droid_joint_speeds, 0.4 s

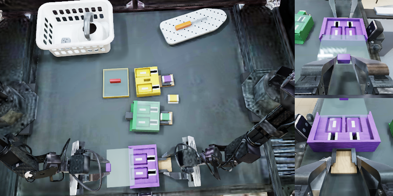R joints 45 24 41 61 -43 -25, -219 -72 18, -2 84 -54, 100 1 -2, 46. L joints -51 13 46 -77 -41 35, -220 120 52, -2 -82 -57, -100 0 3, 25. Camera -279 -7 831, 34 -2 -94, -6 -100 0

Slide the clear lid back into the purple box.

[0.00, 0.00, 0.00, 0.00, 0.00, 0.00, 1.00, 0.07, 0.04, -0.06, 0.04, 0.04, 0.02, 1.00]
